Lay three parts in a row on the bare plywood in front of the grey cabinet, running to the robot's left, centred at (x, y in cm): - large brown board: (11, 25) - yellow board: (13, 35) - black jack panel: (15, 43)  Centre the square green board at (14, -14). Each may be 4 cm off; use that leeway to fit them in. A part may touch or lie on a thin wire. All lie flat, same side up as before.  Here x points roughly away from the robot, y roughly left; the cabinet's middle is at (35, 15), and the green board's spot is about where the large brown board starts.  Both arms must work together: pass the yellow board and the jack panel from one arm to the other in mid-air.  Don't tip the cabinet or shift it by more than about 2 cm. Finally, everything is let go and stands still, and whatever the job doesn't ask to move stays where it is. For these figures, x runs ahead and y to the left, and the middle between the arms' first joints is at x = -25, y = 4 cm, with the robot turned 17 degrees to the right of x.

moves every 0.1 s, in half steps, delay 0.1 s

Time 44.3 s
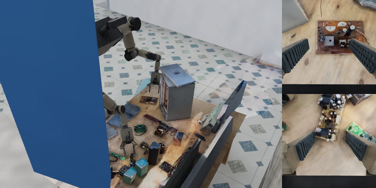C534 R483823541517584448405500469059e425711568 L530810707488585449403500524075e489745786

R496500501
hold
hold
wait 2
R508496502510514500500
R514494503519526499500
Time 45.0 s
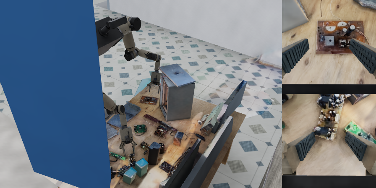C534 R483823541516585449404500471059e425711567 L530810707488585449403500524075e489745786

R511496495518520498500
R506500484516514499500
R501500487509508499485
R501500497502502499485e508492512
R501500497500500500485e511494519
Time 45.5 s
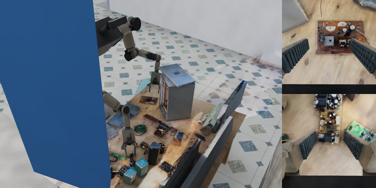C534 R484823539510591459401504486046e427709568 L530810707488585449403500524075e489745786

R505498497498500501492
R502500499498500501490
R499502503500500500490e498500497
R501500497500500500485
R500500500500500500486
